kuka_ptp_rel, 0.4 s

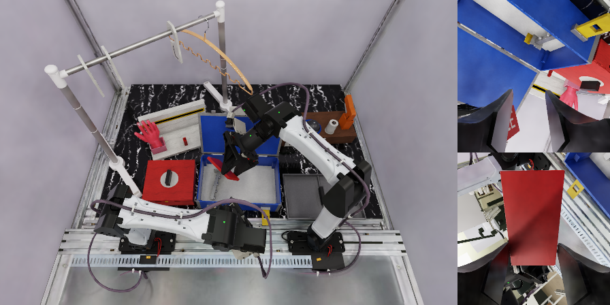R joints 38 97 97 -72 -49 23, 166 7 260, -31 71 -63, 24 -58 -77, 57. L joints -99 93 83 -77 -33 51, 76 16 194, 54 -13 -83, -41 83 -39, 38. Camera -171 12 947, 50 0 -86, 0 -100 0

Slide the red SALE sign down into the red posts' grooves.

R: PTP_REL {A1 -0.63, A2 0.02, A3 -1.16, A4 -0.79, A5 0.47, A6 9.57}
R: GRIP(42.8)
L: PTP_REL {A1 0.84, A2 14.15, A3 11.19, A4 -4.06, A5 -2.49, A6 -3.76}
L: GRIP(37.8)
